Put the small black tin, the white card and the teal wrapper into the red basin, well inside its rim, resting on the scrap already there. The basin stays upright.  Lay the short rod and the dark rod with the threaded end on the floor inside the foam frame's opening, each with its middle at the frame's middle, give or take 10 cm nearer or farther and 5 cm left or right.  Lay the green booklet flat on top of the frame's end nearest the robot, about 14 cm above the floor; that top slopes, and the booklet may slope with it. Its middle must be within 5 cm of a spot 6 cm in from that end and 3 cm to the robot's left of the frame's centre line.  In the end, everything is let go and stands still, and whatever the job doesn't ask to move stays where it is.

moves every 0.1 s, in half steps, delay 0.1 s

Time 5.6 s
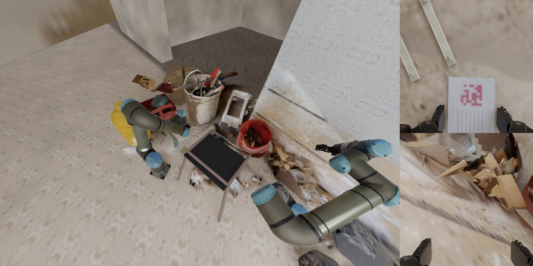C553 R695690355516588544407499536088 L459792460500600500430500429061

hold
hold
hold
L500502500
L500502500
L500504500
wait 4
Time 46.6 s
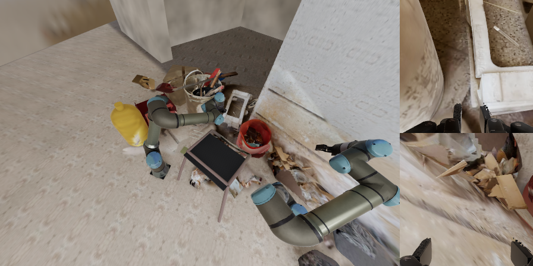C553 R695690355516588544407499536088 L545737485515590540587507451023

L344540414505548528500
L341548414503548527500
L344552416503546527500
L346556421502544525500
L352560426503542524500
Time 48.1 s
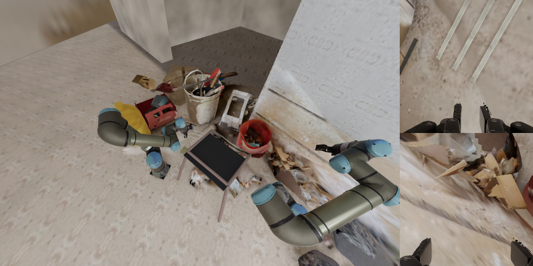C553 R695690355516588544407499536088 L466768445505593536515535408023

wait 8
L502500501
L503500508496504505500
L507498519492508506500
L512498535488512508500
L514502547486516507500
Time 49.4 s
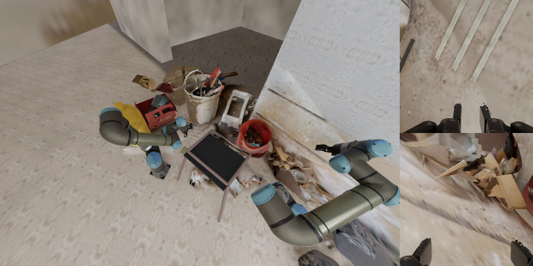C553 R695690355516588544407499536088 L466768447503594533511533406023

L515506561483520507500
L513510573481524507500
L508514587480526504500
L502522598480526501500
L496530608480526498500
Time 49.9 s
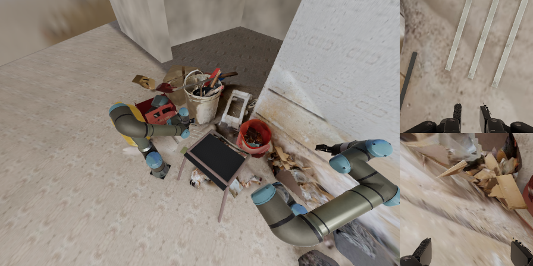C553 R695690355516588544407499536088 L469771465504598517491518402023

L487536614483526495500
L477540613483528493500
L469542611488526489500
L463542603489524488500
L459542592494518489500
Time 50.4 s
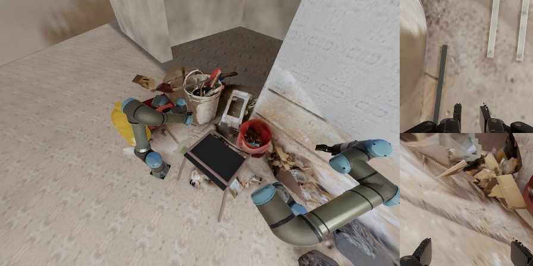C553 R695690355516588544407499536088 L464779488511599505473507404023

L463536579494516489500
L470528559497512492500
L480518535497508495500
L491508513
L499502504
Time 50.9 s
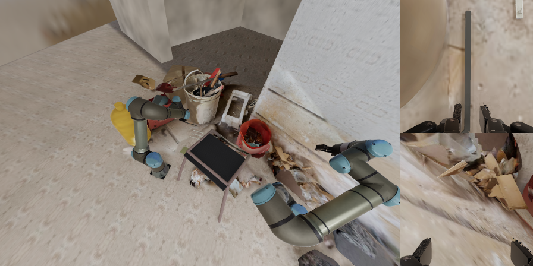C553 R695690355516588544407499536088 L457786502518598500463506407023

hold
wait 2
L500508503
L499526507
L499534510
L499524507
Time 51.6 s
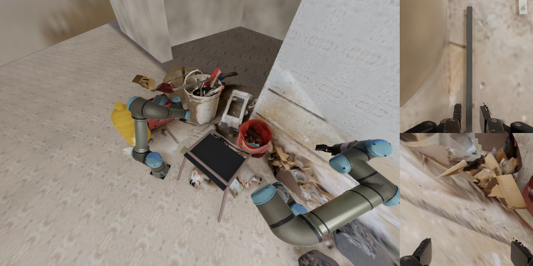C553 R695690355516588544407499536088 L457789503518598499463506407023

L500508503
hold
hold
hold
L500500500500500500477
L500500500500500500477
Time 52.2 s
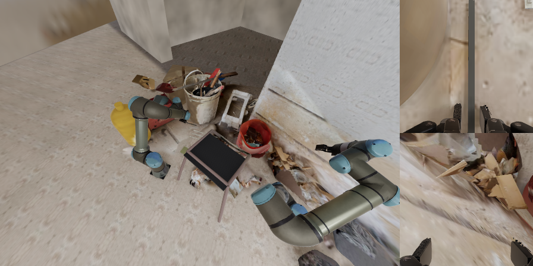C553 R695690355516588544407499536088 L457791503518598499463506407021

L500500500500500500479
L500500500500500500493
L500500500500500500493
L500500500500500500493
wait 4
L509480481
L515462462
L534434437503492500493
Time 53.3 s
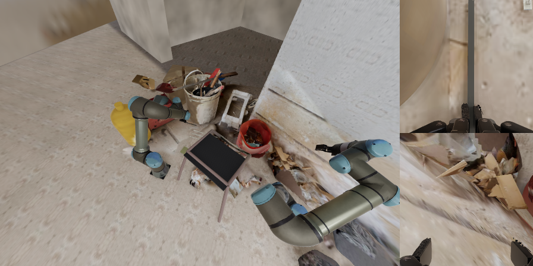C553 R695690355516588544407499536088 L458789502518598499463506407007

L544422429503484500493
L559414424503470497493
L561418428503462497493
L564424434504456495493
L561428439504456495493
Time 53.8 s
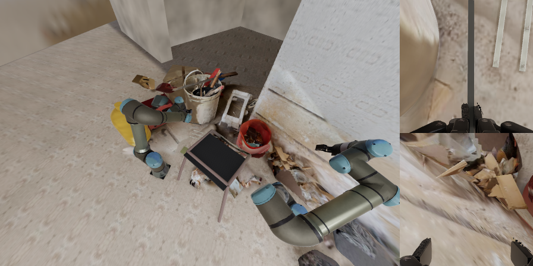C553 R695690355516588544407499536088 L469772486519598504482508402007

L559432442504456493493
L559434442504454493493
L560436444502454491493
L559436445502456491493
L536460465501472493493
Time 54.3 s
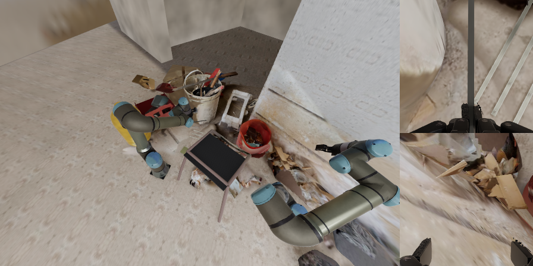C553 R695690355516588544407499536088 L483757473521597514518510402007

L515482483501488498493
hold
hold
hold
hold
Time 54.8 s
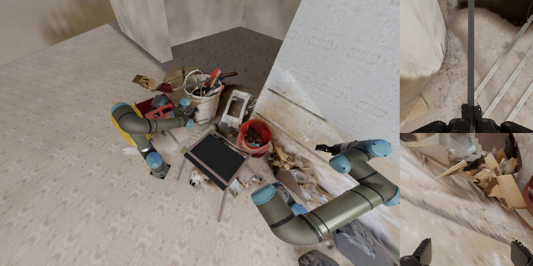C553 R695690355516588544407499536088 L486754470521596516527510404007

L517494502
L560484508498494499493
L622470509497488497493
L680460504495482496493
L720458489495478496493
L739460471495476496493
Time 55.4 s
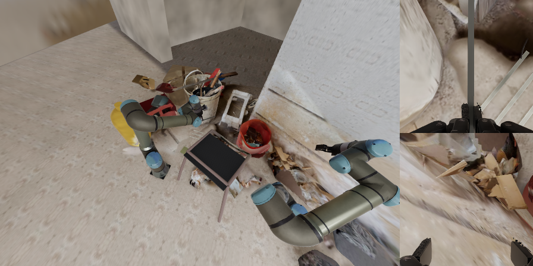C553 R695690355516588544407499536088 L510748471522596516535508407007

L735464451497476497493
L711472438498480496493
L669480438498484496493
L608490456498490496493
L547498480
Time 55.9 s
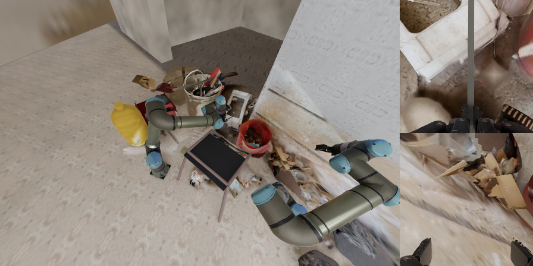C553 R695690355516588544407499536088 L559740459522596518550504414007

L510502495
hold
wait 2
L506500505500496500493
L525498520497488497493
L554494545494474492493
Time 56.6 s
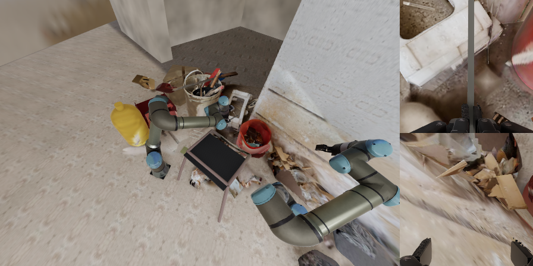C553 R695690355516588544407499536088 L561740459523596518552504415007

L580492570489462485493
L595492592487452481493
L602496608484444478493
L603502622481438476493
L599510630481436473493
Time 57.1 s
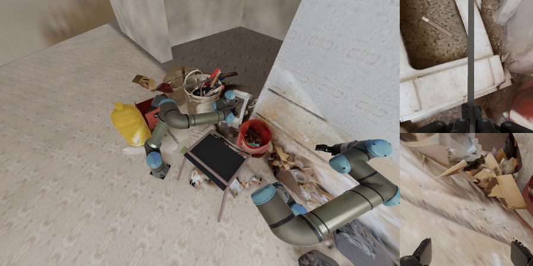C553 R695690355516588544407499536088 L581738477529594518577488437007

L588518633481436473493
L575524630480438474493
L557528622479444476493
L544530608480450477493
L529528592485458481493
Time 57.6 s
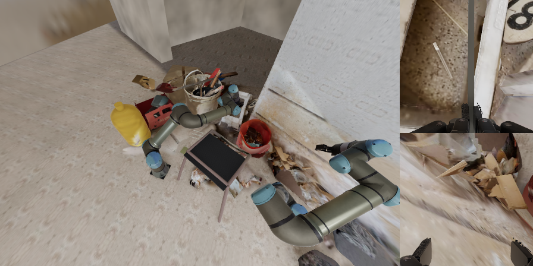C553 R695690355516588544407499536088 L599742506539590520592464483007

L519524570488468487493
L509518545492480491493
L503508518495490496493
L500504506
hold
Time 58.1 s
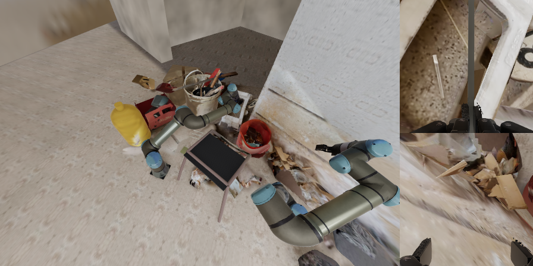C553 R695690355516588544407499536088 L602746518543588522589455504007

hold
hold
hold
L501552508496492502493
L501660523485474505493
L495758533474458509493
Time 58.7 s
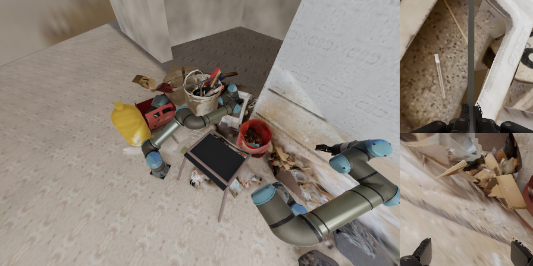C553 R695690355516588544407499536088 L603751518541588522590456508007

L489744528475460510493
L491632513488478505493
L497536503497494500493
hold
L502492501
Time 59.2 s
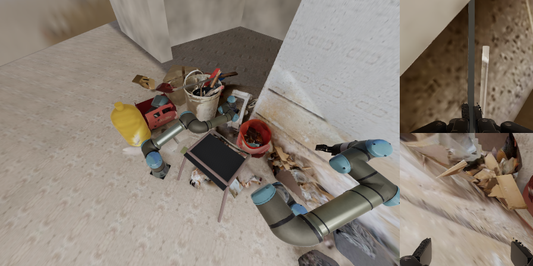C553 R695690355516588544407499536088 L601787522533593518588463531007

L500492503
L500492503
L499492502
L500494500
hold
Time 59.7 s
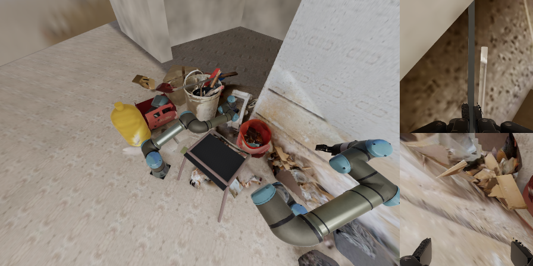C553 R695690355516588544407499536088 L601786522534592518587462530007

hold
hold
hold
L500500500500500500514
L500500500500500500509
L501478498503504500509
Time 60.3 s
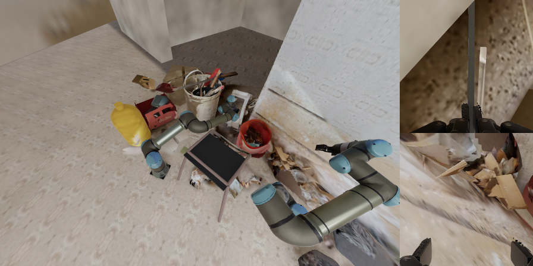C553 R695690355516588544407499536088 L601786522534592518587462530012

L504456495504508498500
L505432494507512498500
L506426490507512498500
L505420488507512498500
L504418490507512498500
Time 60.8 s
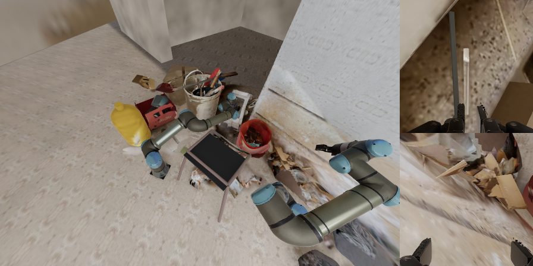C553 R695690355516588544407499536088 L602775522536591519589460523016

L503404487508516497540
L503390484511518496540
L500380479514518496540
L497384476515518498540
L495418472524508503540
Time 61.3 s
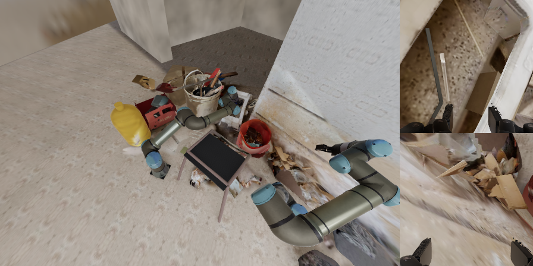C553 R695690355516588544407499536088 L602749518541588523590456506055

L494444471532498509532
L496480478525494508520
L498488490510496504508
hold
hold
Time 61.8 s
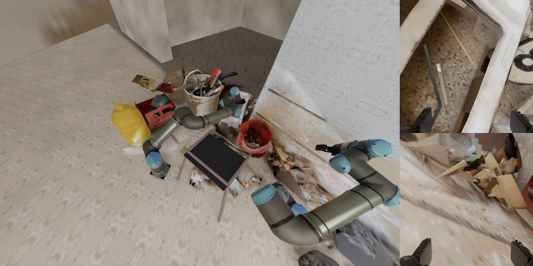C553 R695690355516588544407499536088 L601743515538586535591459501087

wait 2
L498496496502502501500
L494492489503506503500
L484486478505514507500
L477478466506520508500
L467472455508526512500
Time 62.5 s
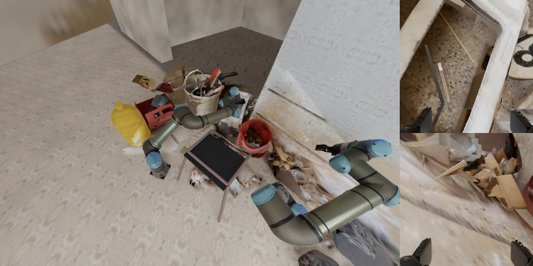C553 R695690355516588544407499536088 L600741512537586535592462496087

L457468443511530515500
L446466434514536518500
L433466425514542518500
L420466419515546519500
L408472411517550520500
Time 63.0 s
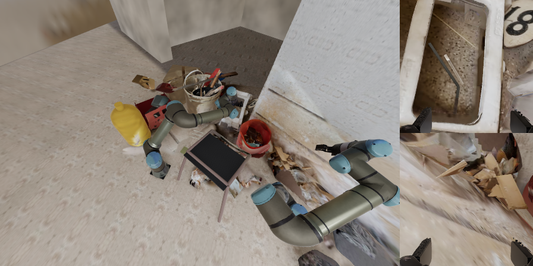C553 R695690355516588544407499536088 L586733496536588532590477464087

L396476406518552522500
L385486401517554523500
L373494399517556523500
L364504397517556523500
L356514397518558522500
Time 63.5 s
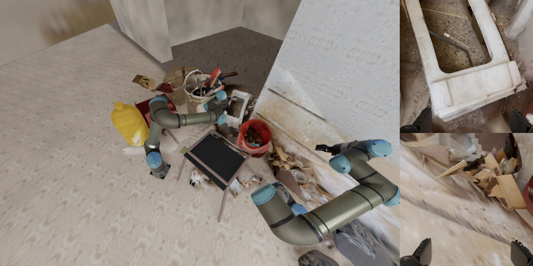C553 R695690355516588544407499536088 L562730476533589530572497430087

L352524402518556522500
L349532405517556523500
L350540410516554522500
L353548416514554520500
L360554422514550518500
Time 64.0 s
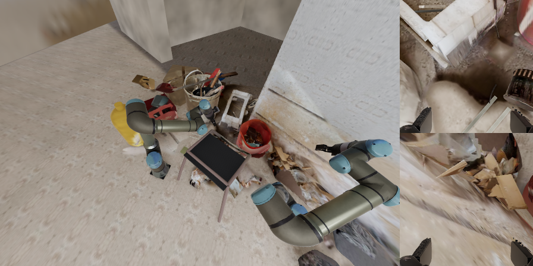C553 R695690355516588544407499536088 L528737454530591528533517407087

L369558430514546518500
L378558438512542516500
L392556447511538515500
L408550456509532511500
L426544466506526508500
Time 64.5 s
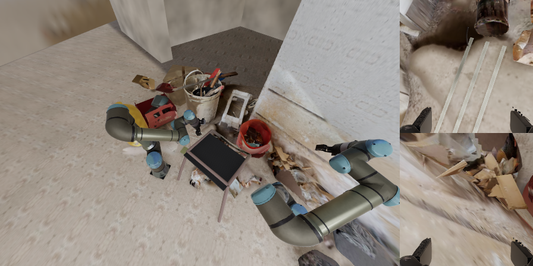C553 R695690355516588544407499536088 L500750439528592526497528404087

L445534475505520507500
L468522485503512505500
L485510492
L496504499
hold
